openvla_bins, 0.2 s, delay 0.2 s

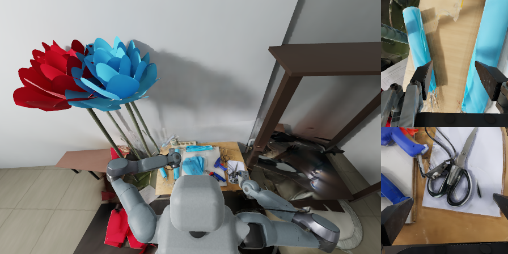R 371 415 1236, 0 14 99, 100 -6 1, 101. L -176 321 1302, -23 36 91, 96 -9 28, 58. Camera 1259, -3 -68 -73

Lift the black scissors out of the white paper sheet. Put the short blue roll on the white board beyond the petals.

129 127 128 127 126 126 255 120 133 128 128 121 121 147
